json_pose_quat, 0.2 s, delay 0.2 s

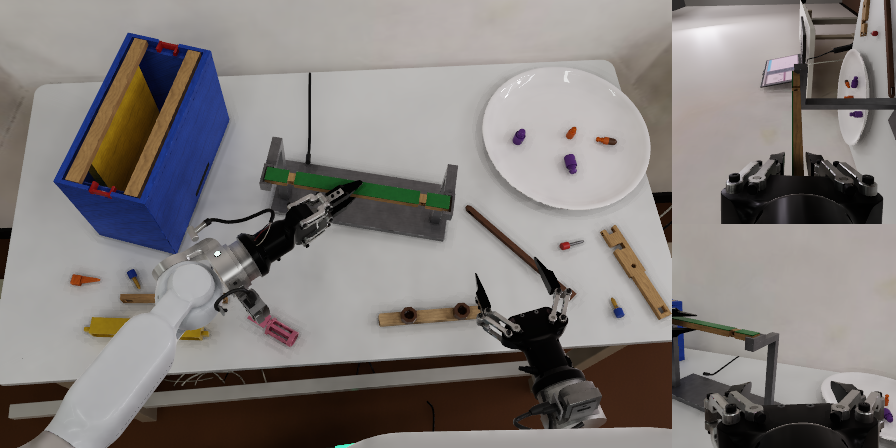R 426 -230 193, 96 21 -19, 23 -97 9, 90. L 548 -12 214, 56 -83 1, 1 -1 -100, 26. Camera 108 26 1081, 40 -1 -91, -2 -100 0
{"right": {"position": [0.426, -0.230, 0.193], "rotation": [0.038, -0.762, -0.119, -0.636], "gripper": 0.090}, "left": {"position": [0.548, -0.012, 0.214], "rotation": [0.209, -0.206, 0.673, -0.679], "gripper": 0.026}}

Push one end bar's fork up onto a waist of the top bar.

{"left": {"position": [0.526, 0.023, 0.209], "rotation": [0.202, -0.223, 0.685, -0.664]}}
